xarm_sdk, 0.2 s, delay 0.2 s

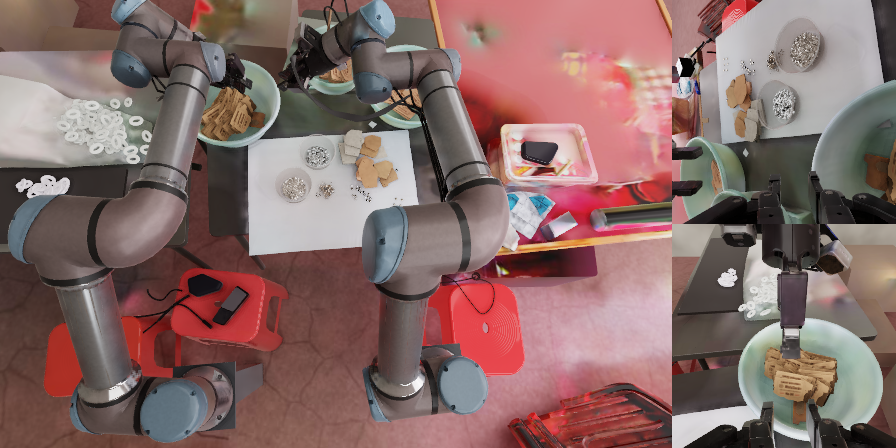R 759 46 273, 9 70 -71, 99 -14 -1, 30. L 779 154 235, -10 -66 -75, 9 74 -67, 25. Camera 108 -6 1108, 29 -6 -95, -8 -100 4
right.set_servo_cartesian([759.3, 45.7, 273.0, -179.4, -44.9, 81.8])
right.set_gripper_position(287)
left.set_servo_cartesian([779.1, 153.9, 234.5, -138.3, -0.6, 172.2])
left.set_gripper_position(241)

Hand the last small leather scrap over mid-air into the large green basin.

right.set_servo_cartesian([759.2, 45.6, 273.2, -179.5, -44.9, 81.9])
right.set_gripper_position(282)
left.set_servo_cartesian([771.2, 146.5, 258.4, -134.7, -0.2, 172.2])
left.set_gripper_position(240)
